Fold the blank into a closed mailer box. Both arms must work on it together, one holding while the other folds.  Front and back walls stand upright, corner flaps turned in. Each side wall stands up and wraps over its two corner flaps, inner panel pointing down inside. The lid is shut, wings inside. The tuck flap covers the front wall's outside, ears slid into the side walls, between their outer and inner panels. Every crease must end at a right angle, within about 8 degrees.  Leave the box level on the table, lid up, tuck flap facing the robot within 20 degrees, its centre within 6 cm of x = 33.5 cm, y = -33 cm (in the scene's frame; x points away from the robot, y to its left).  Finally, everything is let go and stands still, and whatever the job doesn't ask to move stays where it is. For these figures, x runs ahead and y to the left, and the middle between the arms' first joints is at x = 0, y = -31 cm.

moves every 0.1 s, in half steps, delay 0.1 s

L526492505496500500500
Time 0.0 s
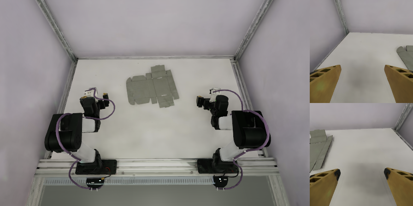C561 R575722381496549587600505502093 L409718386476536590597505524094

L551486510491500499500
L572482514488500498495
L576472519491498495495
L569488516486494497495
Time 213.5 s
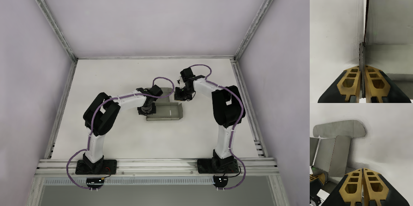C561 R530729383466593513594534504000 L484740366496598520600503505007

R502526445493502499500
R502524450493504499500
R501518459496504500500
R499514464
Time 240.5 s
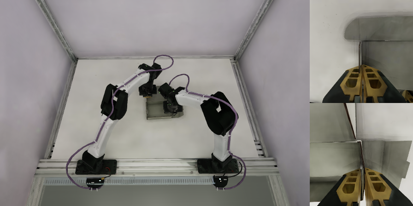C561 R521733365501599516600499503005 L483736390491599505599509506001

L504500494
R502496499500500500521 L504500494
R502498499500500500521 L504502494
R502498499500500500512 L504502494
R503498497 L504500494
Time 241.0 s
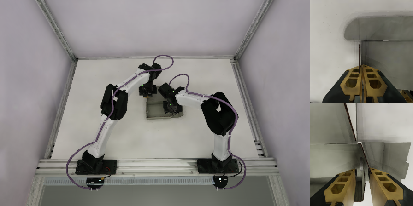C561 R521733366501599517600499503025 L483736390491599505599509506001

R503498497 L502500495
R503498497 L504502494
R504492494497500499506 L504502494
R506488493497500499506 L504500494
R502458495497500510500 L502500495
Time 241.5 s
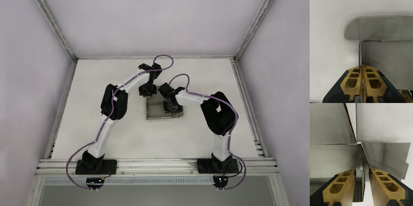C561 R521733366501598517600499503029 L483736390491599505599509506001

R500430496496498521500 L502500495
R500436494495498519500 L502500495
R503442490492498518500 L502500495
R507454484486498514500 L502500495
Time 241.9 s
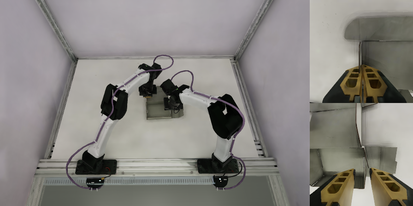C561 R520725367492597523600507504030 L484736390491599505599509506001

R515470488488498524510 L502502495
R521478498494498535510 L502500495
R529484497495496541516 L500500496
R527488493494494543511 L500500496
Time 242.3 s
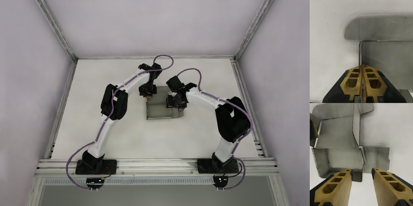C561 R524720367483596522599516503042 L484736390491600504599508506001

R517484495494492545516 L500500496
R512480497496490549510 L500500496
R511476496496490549515 L500500496
R511476496497490551511
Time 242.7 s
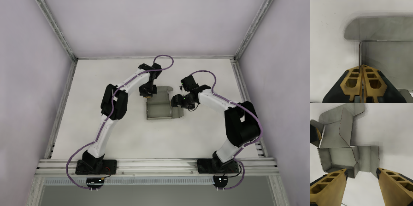C561 R532720367467592520594533501062 L484736390491600504599508506001

R512498491492490546511 L505488507506502487500
R511522489489490543506 L510474515510502472500
R511532489488488539508 L507474517510500472500
R511536489490490539506 L505470517510500472500
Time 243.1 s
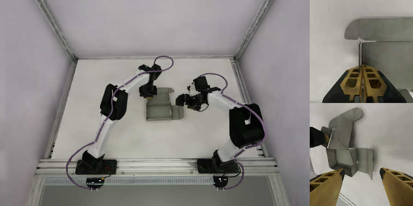C561 R538720367452586519587549500076 L485736388495600503600504504001

R501528491491490532500 L501472523511498478500
R491530488493490526500 L497476519510498481500
R484530491494490522500 L497474519510498483500
R486528493495492519500 L496472517511498485500
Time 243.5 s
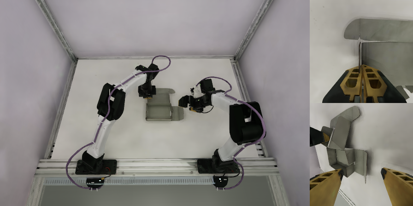C561 R541724367444581517582557501080 L486737388503600503600497504001

R491530493491496516500 L493480514509498490500
R491526493493496516500 L491484510507498495500
R491528493493496516500 L490488506504496500500
R492530490491496514500 L487492505501496504500
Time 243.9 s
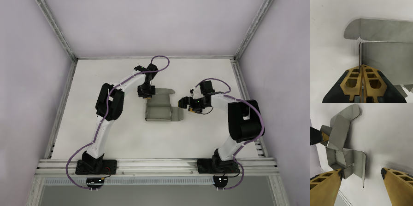C561 R541727367441579517581559502080 L486737388505600504600495503001

R494524490491498514500 L487492505
R493510492492498512500 L487492505
R493500494494498511500 L487492505
R493498494493498509500 L485492506
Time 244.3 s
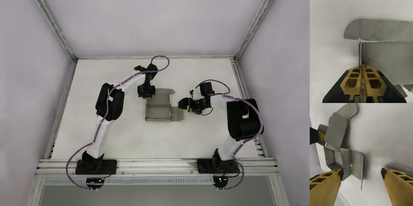C561 R541729367441579517580560502080 L485737388505600503600495503001

R493498494493498509500 L485492506
R493498494493498509500 L487492505
R491498495494498511500 L487492505
R493498494493498509500 L487492505
R493498494493498509500 L486492508
R494498496493498509500 L487492505
R494498496493498509500 L489492504
R494498496493498509500 L489492504
R494498496493498509500 L489492504
R496500495493498509500 L489492504
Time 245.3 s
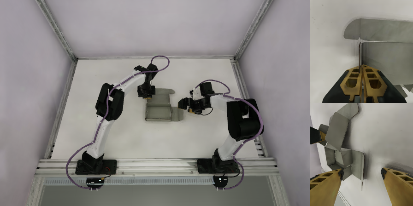C561 R540729367440578516579561502080 L485737388505600503600495503001

R496500495494498507500 L489492504
R496502495493498505500 L489492504
R496502495493498505500 L490494506
R496502495493498505500 L491494506
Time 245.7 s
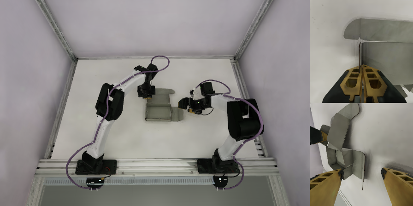C561 R540729367439577516579562502080 L485737388505600503600495503001

R496502495493498505500 L491494504
R496502495493498505500 L491494506
R497504497493498505500 L491494506
R497504497494500502500 L491494506
R499504496 L491494506
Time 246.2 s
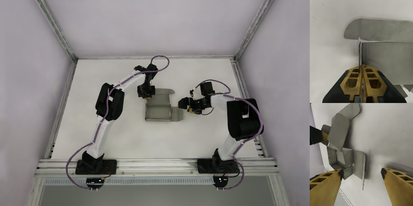C561 R540729367438577515578563502080 L485737388505600503600495504001

R499502496 L491494506
R499502496 L491494506
R499502496 L488502498496498512500
R499502496 L484512491491500525500
R499502496 L493514492489500526500
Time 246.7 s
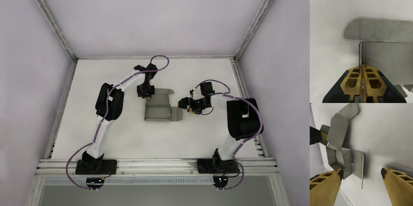C561 R540729367438577515578563502080 L484735388503600503600497504001

R499502496 L498528490486500525500
L497536482484500524500
L503530481485500521500
L512524480483500511500
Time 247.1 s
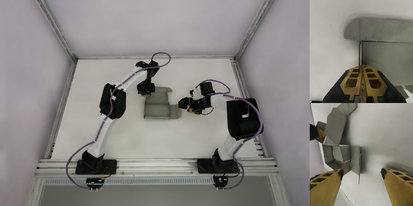C561 R540729367438577515578563502080 L482734390494600501600506505001

L515524479481500501500
L508526477480502499500
L505528481480502499500
L509528484480502499500
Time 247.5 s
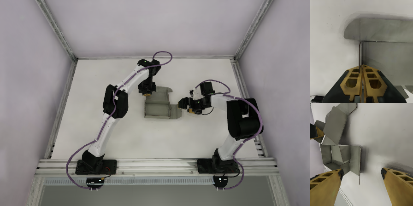C561 R540729367438577515578563502080 L483732390491600498599509505001

L509530486480502499500
L509530484480502499500
L505530481478502498500
L505530481478502498500
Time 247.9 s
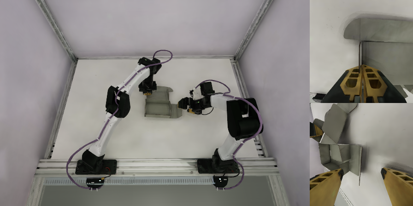C561 R540729367438577515578563501080 L483731391491600496599509505001

L504530479478504498500
L502530473475504501500
L499530466478504500500
L499530466478504500500
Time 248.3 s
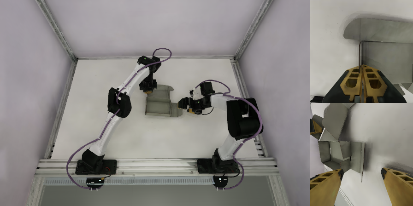C561 R540729367438577515578563501080 L485731394494600497600506506001

L499532466478506500500
L500532468478506500500
L500532468479506502500
L500532468479504502500
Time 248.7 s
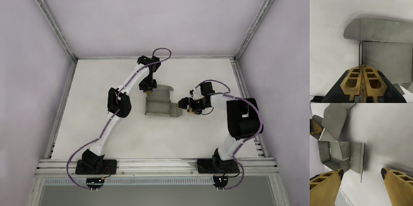C561 R540729367438577515578563501080 L485731394495600497600505506001

L499534464477504503500
L498534462477504503500
L498534462477504503500
L498534462477504503500
L498534462477504503500
L498534462477504503500
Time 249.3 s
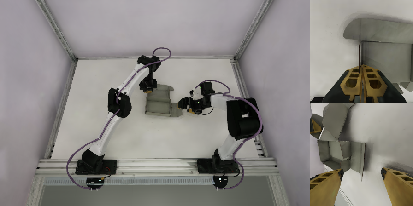C561 R540729367438577515578563501080 L485731395496600497600504506001

L496534463478504504500
L495526465481504506500
L492514469485502506500
L492502473487502505500
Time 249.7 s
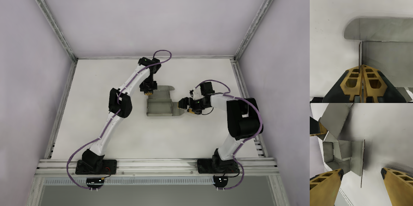C561 R540729367438577515578563501080 L486735393496600493600504505001

L492498473489502504500
L492498473489502504500
L492498473489502504500
L492498475489502504500
L492498475489502504500
L492498473490502506500
L492498473490502506500
L492498473489502504500
L490498476489500504500
L490498476490502506500
L492498475490502506500
L492498475489502504500
L492498473489502504500
L492498475489502504500
L492498475490500506500
L492498475490500506500
L492498475489500504500
L490498476490500506500
L492498473490500506500
L492498475489500504500
L492498475489500504500
L492498475490500506500
L492498475490500506500
L492498473489500504500
L490498476489500504500
L492498475490500506500
L492498475490500506500
L492498475490500506500
L490498476490500506500
L490498476490500506500
L490498476489500504500
L490498476490500506500
L490498476490500506500
L490498476490500506500
L490498476490500506500
L489498477490500506500
L489498477490500506500
L489498477490500506500
L489498477490500506500
L489498477490500506500
L489498477490500506500
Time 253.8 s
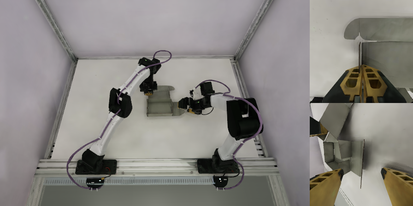C561 R540729367437577515578563501080 L486735393496600493600504504001

L487498477490500506500
L486498475490500506500
L486498475490500506500
L486498475490500506500
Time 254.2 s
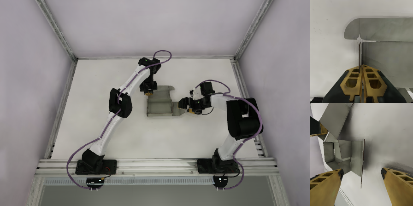C561 R540729367437577515578563501080 L486735393496600493600504504001

L486498475490500506500
L486498475490500506500
L486498475490500506500
L484498476490500506500
L485498478490500506500
L487498477490500506500
L487498477490500506500
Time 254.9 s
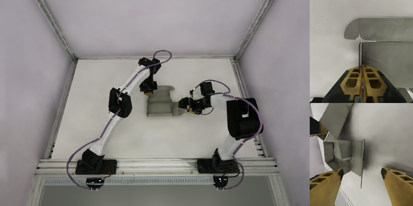C561 R540729367437577515578563501080 L486735393496600493600504504001

L487498477490500506500
L483496472486500508500
L480492467483500511500
L480492465481500512500
L475490458483500511500
L475490458483500511500
L476490460483500511500
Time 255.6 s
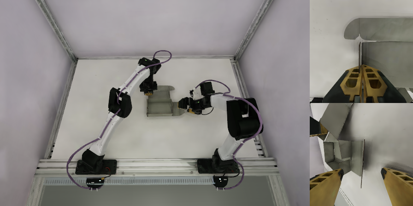C561 R540729367437577515578563501080 L486735393496600493600504504001

L476490462485500510500
L477490464485500510500
L477490464485500510500
L478490466485500510500
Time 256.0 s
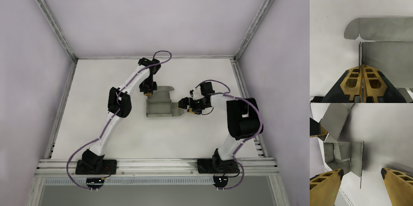C561 R540729367437577515578563501080 L485735392496600492600504504001

L480490465485500510500
L480490465485500510500
L478490466485500510500
L478490466485500510500
L480490465485500510500
L478490466485498510500
L478490466485500510500
L478490466485500510500
L478490466485500510500
L480490465485500510500
L480490465485500510500
L480490465485500510500
L478490466485498510500
L478490466485498510500
L480490465485500510500
L480490465485500510500
L478490466485498510500
L478490466485498510500
L480490465485500510500
L480490465485500510500
L479490468485498510500
L479490468485500510500
L480490467485500510500
L479490468485498510500
L480490467485498510500
L480490467485500510500
L480490467487500510500
L480490467487500510500
L480490467487500510500
L480490467487500510500
L480490467487498510500
L480490467487498510500
L480490467487500510500
L480490467486500508500
L480490467486500508500
L481492469487500510500
L482492471486498508500
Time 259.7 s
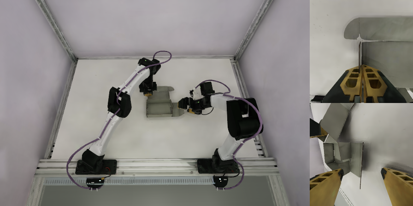C561 R540729367437577515578563501080 L485735392496600491600505504001

L482490471486500508500
L482490471486500508500
L482490471486500508500
L482490471486500508500
L482490471486500508500
L482490471486500508500
L482492471486500508500
L483492474488500507500
L485494474488500507500
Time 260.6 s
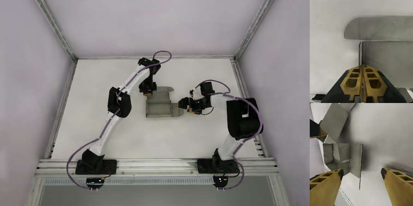C561 R540729367437577515578563501080 L484735391495599490600505504001

L485494474488500507500
L485496474488500507500
L483496474488500507500
L483496474488500507500
L483496474488500507500
L485496474488500507500
L485496474488500507500
L485494474488500507500
L485496474488500507500
L486496475488500507500
L484494476488500507500
L483496474488500507500
L485496474488500507500
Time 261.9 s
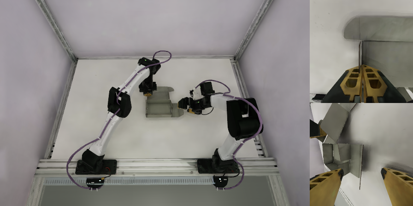C561 R540729367437577515578563501080 L485735391495599490600505504001

L485496474488500507500
L485496474488500507500
L483496474488500507500
L485496474488500507500
R486504493500500504489 L485496474488500507500
R471508486499500509489 L485496474488500507500
R465512482497502510482 L483496474488500507500
R460516480500502511488 L483496474488500507500
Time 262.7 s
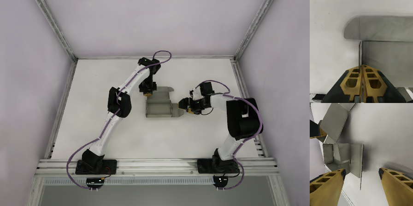C561 R539729366437576514577564500067 L485735391495599490600505504001

R462516485501502513482 L485498474488500507500
R466516490503504512488 L485498474488500507500
R473512498504504509493 L485498474488500507500
R478512500505502507493 L485498474488500507500
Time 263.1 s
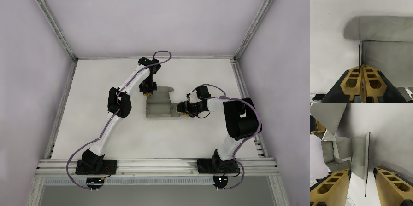C561 R534732363434574513574567497047 L485735391495599491600505504001

R481510506506502504493 L485498474488500507500
R481512506507502501489 L485498474488500507500
R480514504506502500492 L485498474488500507500
R482516503506504498489 L483500472488500507500
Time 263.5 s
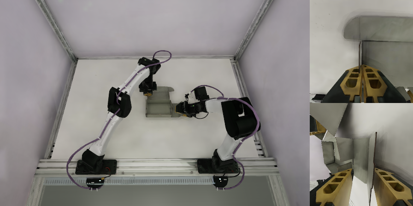C561 R532733363433573514573568497035 L485734391495599491600505504001

R485518506507504497493 L483500472488500507500
R489512504506502500500 L484500472486500508500
R491502504506500504500 L485498474488500507500
R493500503506500504500 L485498474488500507500
